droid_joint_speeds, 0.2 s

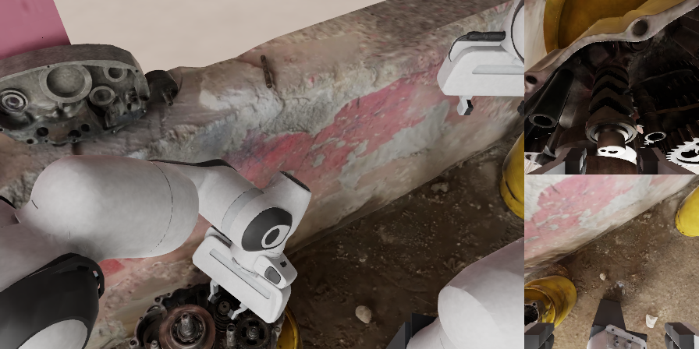R joints -52 -62 -24 -157 -20 98 62, 242 -521 525, 1 1 -100, -34 -94 -1, 78. L joints 1 54 -4 -86 3 96 36, 240 -70 156, -32 61 -72, -84 -53 -8, 36. Camera -95 -28 965, 59 -21 -78, -34 -94 0

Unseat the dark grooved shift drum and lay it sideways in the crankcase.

[0.00, 0.00, 0.00, 0.00, 0.00, 0.00, 0.00, 0.00, 0.00, 0.02, 0.00, 0.02, 0.00, -0.01, 0.00, 0.55]
